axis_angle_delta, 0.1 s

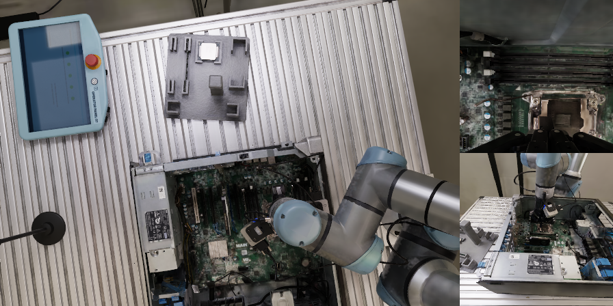R 324 -66 51, 0 0 -100, 5 100 0, 0. Camera 424 -163 1088, -1 -6 -100, -98 19 0

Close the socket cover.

position: 0.0 -0.2 -1.0; rotation: -0.57 0.51 0.65 0.1; gripper: 0.0
